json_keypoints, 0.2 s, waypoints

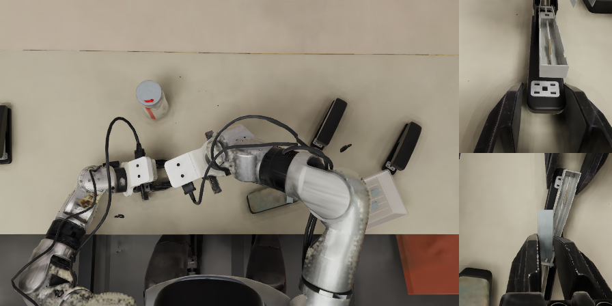R 245 21 72, -13 26 -96, 91 41 -1, 12. L 243 84 9, 19 -88 -43, -98 -22 1, 29. Camera 153 -2 855, 16 -3 -99, 3 -100 3
{"right": {"points": [260.4, -10.5, 187.2, 230.5, 14.6, 72.6, 259.4, 27.4, 72.3]}, "left": {"points": [220.4, 190.1, 61.2, 219.5, 79.1, 9.4, 267.2, 89.8, 8.7]}}

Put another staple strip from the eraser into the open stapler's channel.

{"right": {"points": [258.5, 5.4, 193.9, 236.6, 36.2, 79.1, 263.2, 42.7, 79.1]}, "left": {"points": [220.7, 190.3, 60.9, 233.5, 82.5, 8.9, 253.0, 86.8, 8.6]}}
